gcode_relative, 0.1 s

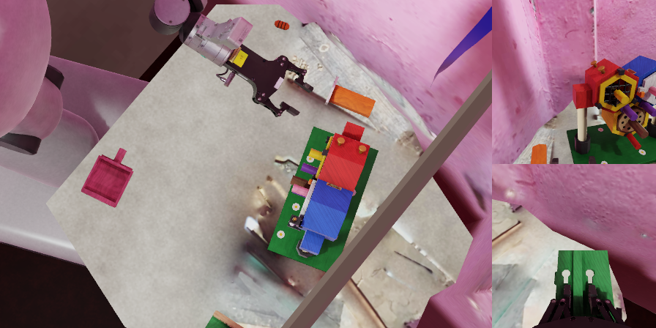R 582 -300 26, 79 5 -62, 8 -100 2, 23. L 443 145 101, 94 -22 -26, -24 -97 -2, 40. Camera 459 -202 1343, -5 17 -98, 96 29 0

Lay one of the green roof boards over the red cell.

T1 G91 G1 X0.0 Y0.0 Z0.0 A0.0 B0.0 C0.0 S21.3
T2 G91 G1 X0.0 Y0.0 Z0.0 A0.0 B0.0 C0.0 S40.4
